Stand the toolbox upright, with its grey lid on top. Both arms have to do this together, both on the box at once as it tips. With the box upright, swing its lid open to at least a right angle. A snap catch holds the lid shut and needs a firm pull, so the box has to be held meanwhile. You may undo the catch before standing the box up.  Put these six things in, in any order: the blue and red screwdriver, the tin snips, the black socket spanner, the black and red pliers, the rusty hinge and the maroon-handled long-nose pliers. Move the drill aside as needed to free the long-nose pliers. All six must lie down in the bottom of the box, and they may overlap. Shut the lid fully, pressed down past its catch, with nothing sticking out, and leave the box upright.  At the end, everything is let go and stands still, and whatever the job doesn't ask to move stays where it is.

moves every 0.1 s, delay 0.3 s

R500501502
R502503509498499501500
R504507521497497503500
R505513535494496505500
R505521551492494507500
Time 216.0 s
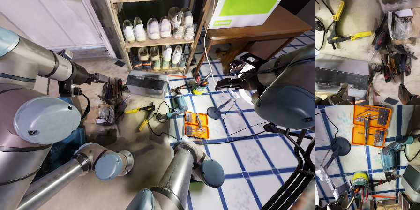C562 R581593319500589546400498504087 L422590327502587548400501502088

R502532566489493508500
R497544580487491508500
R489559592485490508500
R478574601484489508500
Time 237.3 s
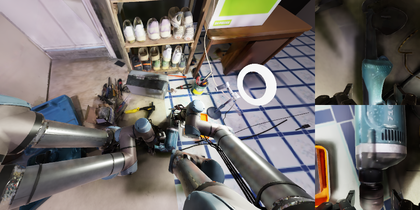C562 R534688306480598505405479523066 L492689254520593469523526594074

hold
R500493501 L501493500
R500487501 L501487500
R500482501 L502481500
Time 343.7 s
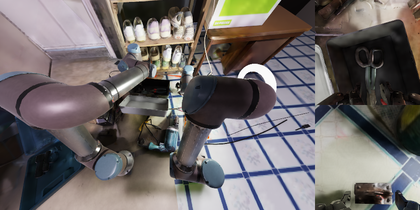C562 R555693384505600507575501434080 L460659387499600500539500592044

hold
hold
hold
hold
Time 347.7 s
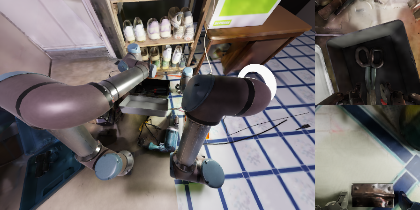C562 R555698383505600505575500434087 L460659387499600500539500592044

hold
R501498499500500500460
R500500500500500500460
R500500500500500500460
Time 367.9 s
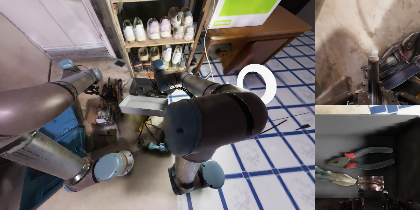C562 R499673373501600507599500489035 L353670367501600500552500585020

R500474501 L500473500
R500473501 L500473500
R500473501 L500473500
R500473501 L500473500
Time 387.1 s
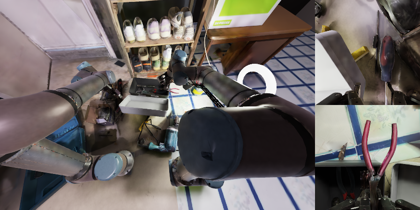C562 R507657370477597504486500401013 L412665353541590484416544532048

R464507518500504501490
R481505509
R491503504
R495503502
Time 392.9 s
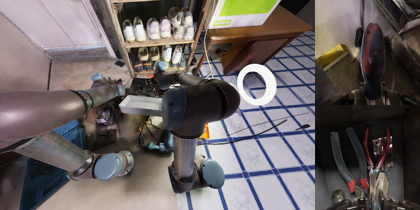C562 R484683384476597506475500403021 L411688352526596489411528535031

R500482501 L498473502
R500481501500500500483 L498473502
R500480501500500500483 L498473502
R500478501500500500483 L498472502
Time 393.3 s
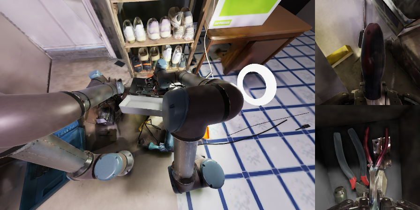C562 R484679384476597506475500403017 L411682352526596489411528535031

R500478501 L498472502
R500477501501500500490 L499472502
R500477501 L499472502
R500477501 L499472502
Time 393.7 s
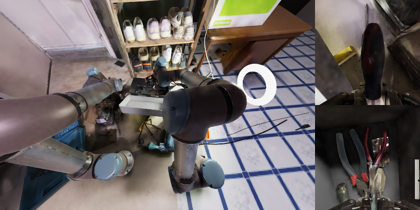C562 R484675384476597505475499403005 L411676352526596489411528535031

R500477501 L498472502
R500478501 L498472502
R500478501 L498472502
R500477501 L498472502
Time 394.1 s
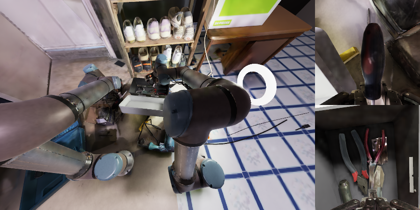C562 R484670384476597506475499403000 L411670352526596489411528535031

R500477501 L498472502
R500477501 L498472501
R500477501 L498472501
R500482501 L499478501
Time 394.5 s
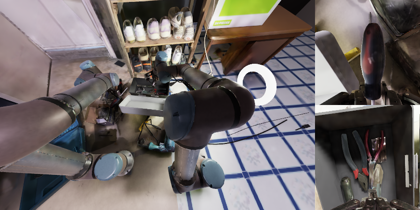C562 R484666384476597506475500403000 L410664352526596489411528535031

R500487501 L499484501
R500491501 L499489501
R500494501 L499493502
R500496500 L499495502
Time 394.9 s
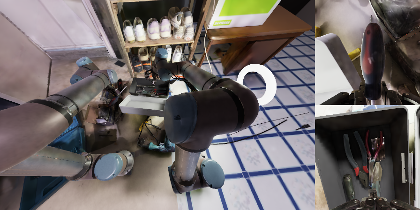C562 R484661384476597506475500403000 L410659352526596489411528535031

R500498500 L500496502
L500497501
hold
hold
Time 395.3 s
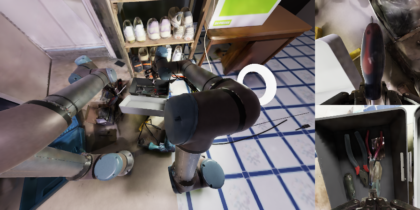C562 R484659384476597506475500403000 L410657353526596490411528535031

hold
hold
hold
hold
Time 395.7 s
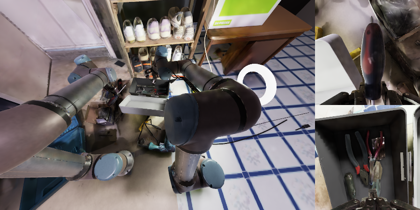C562 R484659384476597506475500403000 L410656353526596490411528536031

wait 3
R503499498
R513496492500502501500
R526491482500503502500
R542484470502505503500
R556480455503506505500
R566480441504507506500
R572483427504508507500
R572488416505509507500
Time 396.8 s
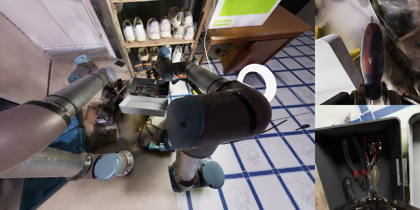C562 R490658381475597507473500404000 L410656353526596490411528536031

R568494408505510507500
R560502404506510507500
R551509404506509506500
R540515409506509506500
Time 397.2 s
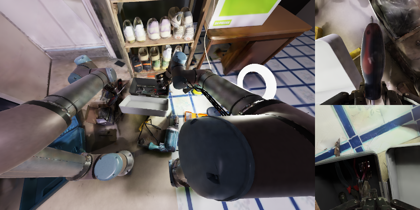C562 R507654365471595511467501406000 L410657353526596490411528536031

R530519419506508505500
R521519433505507504500
R514516451504505503500
R508511468503503502500
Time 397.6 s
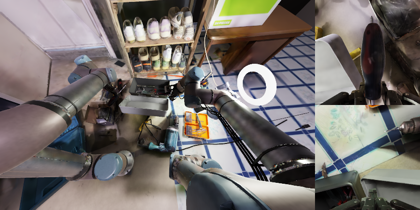C562 R520655342467593518459503409000 L410657353526596490411528536031

R505506482
R502503491
R501501496
hold
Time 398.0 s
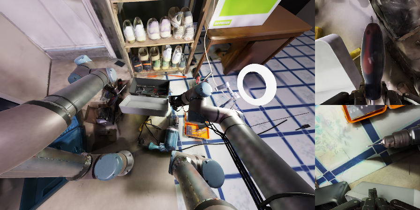C562 R524659329465591523455505411000 L410657353526596490411528536031

hold
hold
hold
hold
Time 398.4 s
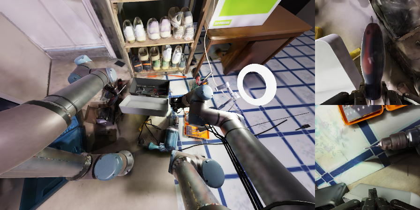C562 R524660327465591524455506411000 L410657353526596490411528536031

L503500503499503500490
L511500510499510500490
L524499520498520500490
L540499531496533500490
L556498540495545499490
L572499546493555498490
L585499547492562497490
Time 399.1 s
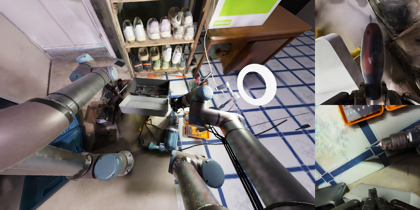C562 R525660327465591524455506411000 L412656355525596487414528542031

L594501545490566496490
L599502539489567495490
L598503532488565494490
L592504524488559494490
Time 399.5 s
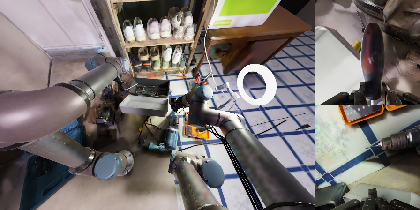C562 R525660327465591524455506411000 L428656365518595473438532572031

L579504516489550494490
L560503510491537496490
L539503505494524497490
L523502503496514498490
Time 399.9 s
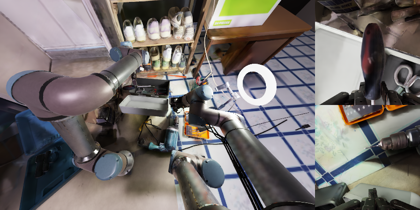C562 R525660327465591524455506411000 L451656374503591459485541590031

L512501501498507499490
L506501501499503500490
L503501500
hold
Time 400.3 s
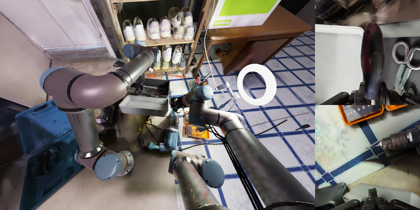C562 R525660327465591524455506411000 L462657376495588454508547588031

hold
hold
hold
hold
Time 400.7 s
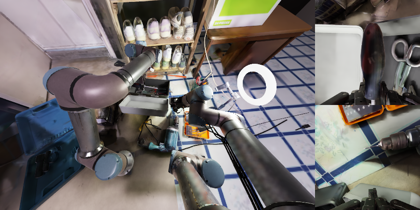C562 R525660327465591524455506411000 L463657376494588453510547588031

hold
L499506500
L499512500
L499518500
L499522500
L499524500
L499524500
L499525500
L499525500
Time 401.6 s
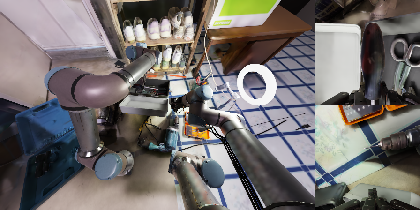C562 R525660327465591524455506411000 L463660376494588453510547588031

L499525500
L499525499
L499525499
L499525499
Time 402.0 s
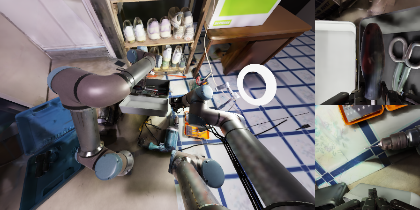C562 R525660327465591524455506411000 L463666376494588453510547588031

L499525500
L499525500
L499526500
L499526500
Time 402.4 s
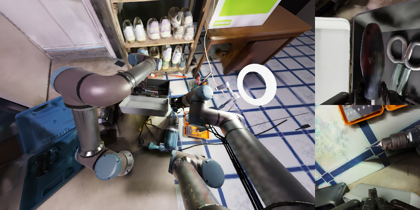C562 R525660327465591524455506411000 L463672376494588453510547588031

L499526500
L499525499
L499522499
L499518499
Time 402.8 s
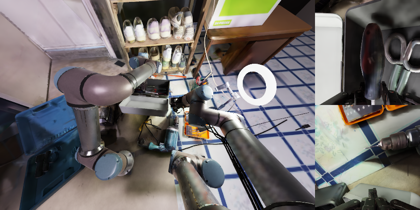C562 R525660327465591524455506411000 L463678376494588453510547588031

L500514499
L500510500
L500506500500500500514
L500504500500500500509
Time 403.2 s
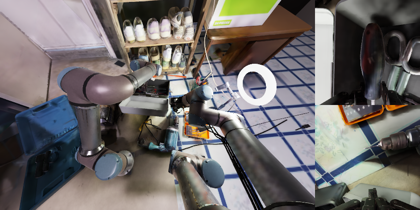C562 R525660327465591524455506411000 L463683376494588453510547588031

L499502500500500500509
L499501499500500500509
L499501499500500500507
hold
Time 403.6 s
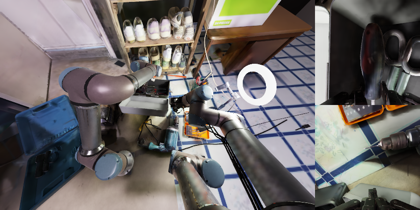C562 R525660327465591524455506411000 L463685376494588453510547588032

hold
hold
hold
hold
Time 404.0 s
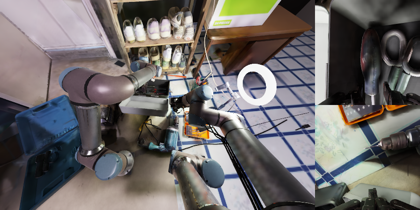C562 R525660327465591524455506411000 L463685376494588453510547588040

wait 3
L501493501
L501487501
L501482500
L501478501
L501482500
L501481500500500500486
L500480500500500500486
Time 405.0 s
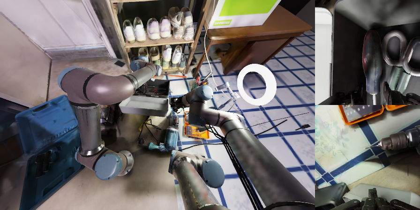C562 R525660327465591524455506411000 L463683376494588453510547588040

L500478501500500500486
L501477501
L501476501500500500475
L501476501500500500478
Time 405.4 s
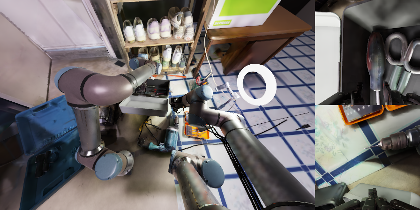C562 R525660327465591524455506411000 L463679376494588453510547588035

L500475500500500500478
L500479500500500500478
L500479500500500500486
L501479500
